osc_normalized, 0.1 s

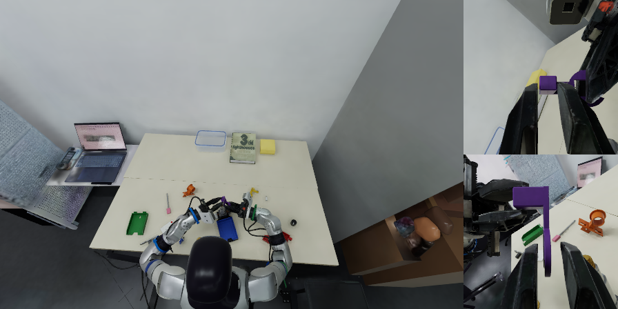R 307 -14 193, 27 96 0, 83 -23 -50, 15. L 309 9 235, 58 -81 -7, -56 -33 -76, 13. Camera -48 -63 1021, 62 3 -79, 2 -100 -2

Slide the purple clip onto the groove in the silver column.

[-0.005, -0.033, -0.004, -0.003, 0.002, -0.003, 0.63, 0.081, 0.055, -0.033, 0.044, -0.011, 0.021, 1.00]
